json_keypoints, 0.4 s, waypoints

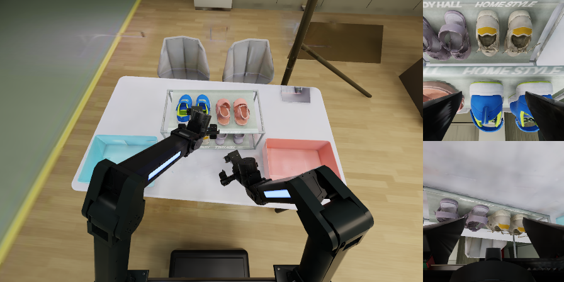R 383 -101 128, 58 26 -77, -40 92 1, 83. L 527 45 233, 65 -2 -76, 4 100 0, 79. Camera 151 -1 859, 45 -1 -89, -2 -100 0
{"right": {"points": [312.3, -132.3, 220.6, 403.2, -148.1, 128.2, 361.9, -53.9, 128.7]}, "left": {"points": [449.0, 47.4, 323.9, 529.0, 94.1, 232.9, 525.2, -5.0, 232.7]}}

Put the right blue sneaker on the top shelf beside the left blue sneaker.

{"right": {"points": [312.4, -132.3, 220.6, 403.6, -148.4, 128.3, 361.7, -53.4, 128.7]}, "left": {"points": [388.9, 155.1, 318.0, 481.2, 200.3, 238.4, 477.0, 100.2, 239.8]}}
